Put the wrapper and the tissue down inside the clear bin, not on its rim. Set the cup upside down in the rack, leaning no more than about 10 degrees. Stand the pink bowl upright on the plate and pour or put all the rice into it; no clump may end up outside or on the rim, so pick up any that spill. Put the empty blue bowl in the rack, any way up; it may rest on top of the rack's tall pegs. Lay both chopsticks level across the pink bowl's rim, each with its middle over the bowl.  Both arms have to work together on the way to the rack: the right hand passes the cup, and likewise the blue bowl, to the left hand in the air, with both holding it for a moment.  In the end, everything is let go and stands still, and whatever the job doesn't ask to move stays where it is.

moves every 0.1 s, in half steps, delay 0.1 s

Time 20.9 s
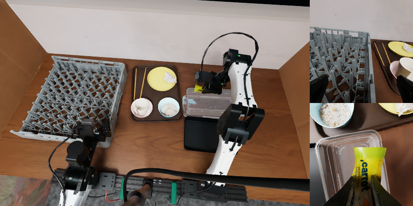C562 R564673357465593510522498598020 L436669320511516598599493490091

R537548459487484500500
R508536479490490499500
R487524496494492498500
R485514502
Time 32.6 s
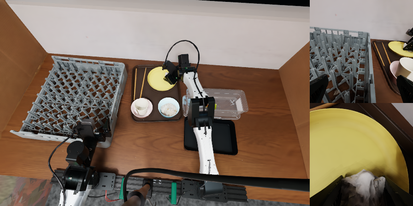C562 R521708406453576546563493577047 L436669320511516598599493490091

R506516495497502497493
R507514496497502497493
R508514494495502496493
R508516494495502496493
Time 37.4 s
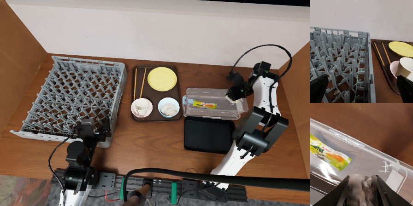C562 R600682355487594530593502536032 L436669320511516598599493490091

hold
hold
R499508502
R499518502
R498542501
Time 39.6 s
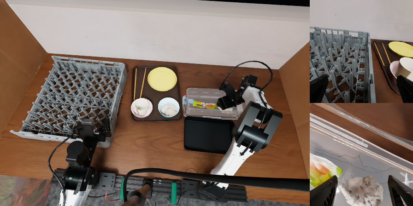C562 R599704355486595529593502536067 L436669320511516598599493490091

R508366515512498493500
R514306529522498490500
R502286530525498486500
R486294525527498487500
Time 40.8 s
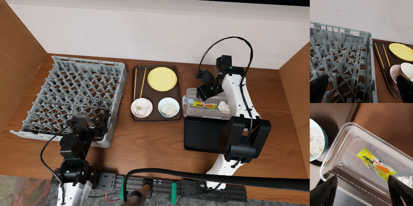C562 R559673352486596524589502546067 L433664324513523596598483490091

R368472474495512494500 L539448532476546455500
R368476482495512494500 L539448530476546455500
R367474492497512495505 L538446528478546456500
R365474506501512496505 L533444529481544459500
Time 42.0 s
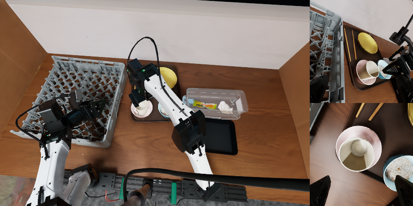C562 R486674344491599512587502549088 L439656334555535576576442472091

R487506515504510499500 L503498497
R500506513505508497500 L503498497
R504500507505506497500 L503498497
R504500507505506497500 L503498497
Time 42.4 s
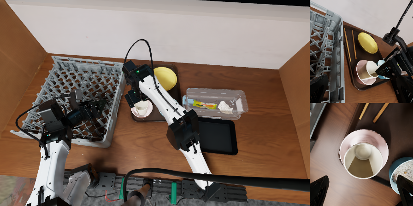C562 R483677345492599511588502547091 L439656334555535576576442471091

R505500506 L503498497
R507500504
R507500504
R507500504
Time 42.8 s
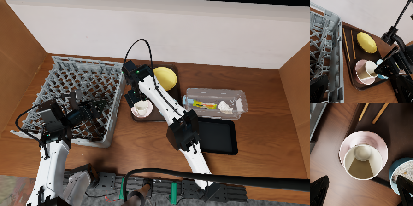C562 R483677345492599512589502546091 L440656334556534575576442470091

R505500504
R505500504
R505498504
R503496503
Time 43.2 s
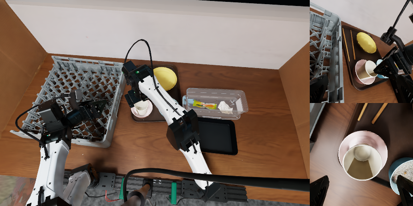C562 R483677345493599512589501546091 L440656334556534575575442470091

R503496503
R503496503
R503496503
R503496503
R503496503
R503496503
R503496503
R503496503
R501496502
hold
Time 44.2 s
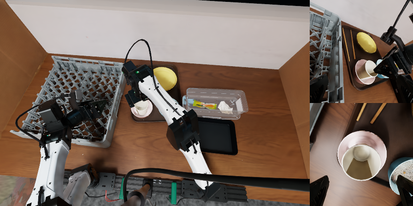C562 R483677346494599512589500545091 L440656334556534575575442470091

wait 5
R499504502499500502500
R499514502
R499536502497498503500
R501554498493498502500
R501546498494498505500
R502536501498498506500
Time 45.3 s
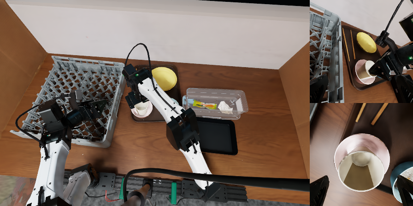C562 R483684347493599513589500545091 L440656334556534575576442470091

R503532497500498506500
R503526497500498506500
R504512495
R502502499500498506500
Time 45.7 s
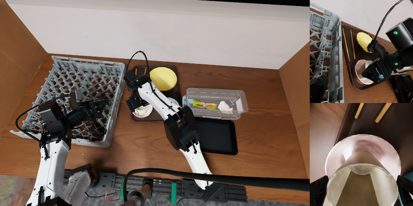C562 R482694347493599512589501545091 L440656334556534575576442470091

R503502497499498502500
R503504497501498498500
R504502499501498498495
R506500500500500500495
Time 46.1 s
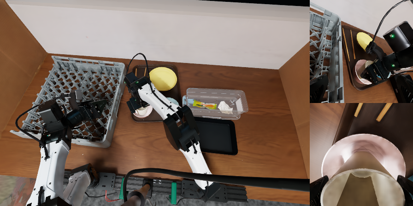C562 R482696346493599512589501545090 L440656334556534575576442470091

R506500500500500500492
R506500500500500500492
R506498500498500499492
R506498500500500500492
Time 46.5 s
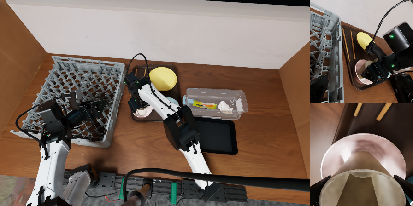C562 R483696346493599511589501545079 L440656334556534575576442470091

R504498499500500500492
R506498500500500500492
R506498500500500500492
R506498500500500500495
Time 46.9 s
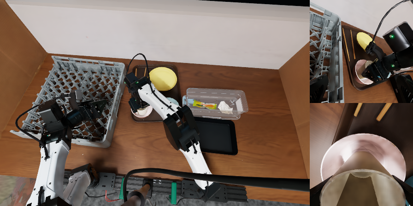C562 R483696346493599511589501545072 L440656334556534575576442470091

R506498500500500500495
R504472499500500500506
R504446501501500502500
R500396506506496508500
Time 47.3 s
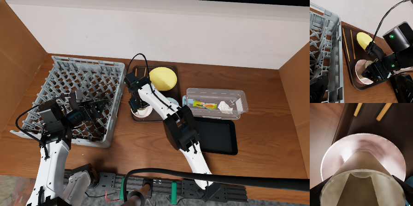C562 R483696345495599510589500545072 L440656334556534575576442470091

R489350518514494515500
R492346521526490526500
R504364516532488534500
R522396490532480541500 L513494500497506495500
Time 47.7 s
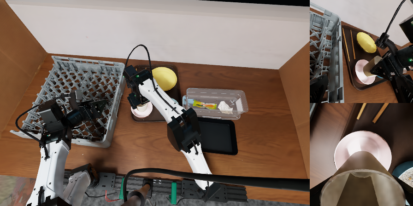C562 R483681346490598515588502547072 L440656334556534575576442470091

R537426467531476543500 L528490498493510488500
R537440451533470543500 L547482497485518479500
R530440442537466544500 L564476496478522469500
R523434442540462547500 L571468498477526464500
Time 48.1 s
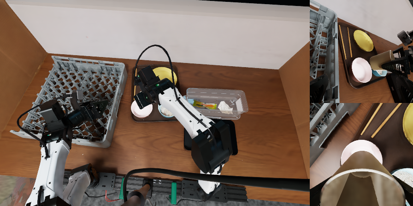C562 R489669343463585537582511557072 L444657333563535570569435470091

R521432444542460548500 L573458499480526463500
R521434442543460546500 L574468495474528461500
R520438439543460546500 L576478491468528459500
R520444433543458546500 L575486487464528458500
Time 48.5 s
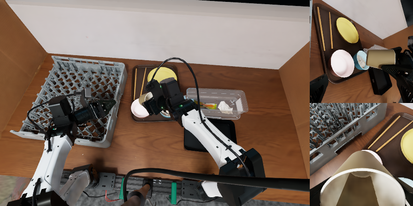C562 R494660337438561550569513571072 L455655331577530556552420471091

R521450429543458546500 L574492482462528458500
R520458425541458545500 L575496478459528457500
R521462421536456546500 L576504474452528457500
R521476423529456544500 L575510472448528458500
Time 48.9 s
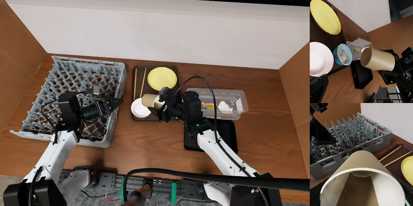C562 R500653330419527552555505583072 L466652330589518542532410472091

R518488424523458542500 L572510473445528461500
R515500429513460535500 L571512473440528462500
R514516439500464529500 L570512475438528463500
R510520457492472521500 L566514480435524464500
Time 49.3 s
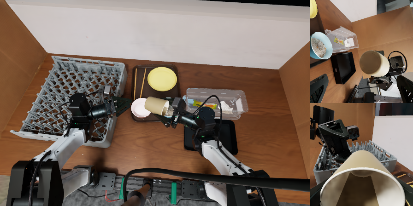C562 R504648322409497541541494591072 L477650327596504527510403477091

R507518469486478513500 L562518487432522468500
R496514484485486508500 L546518499436514475500
R490506493488494505500 L533514508443506481500
R490506497491498504500 L512512508464502489500
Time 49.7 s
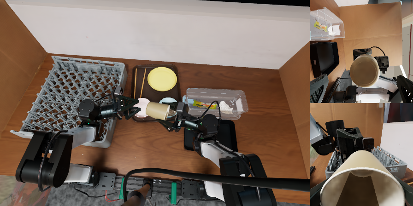C562 R504649319406493534534498594072 L484650325598495517496400493091

R494504498493500502500 L498512508478500496500
R498504501 L496514507485498500500
L499512504490500499500
L500510506490498499500
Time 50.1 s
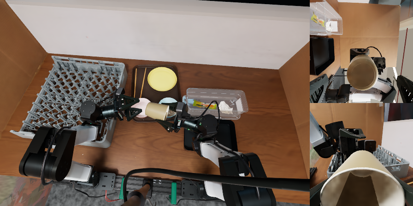C562 R504650318406493534534501594072 L485651325598493516493400501091

L500510506490498499500
L500510506490498499500
L500512506490498499500
L500510506492498500500
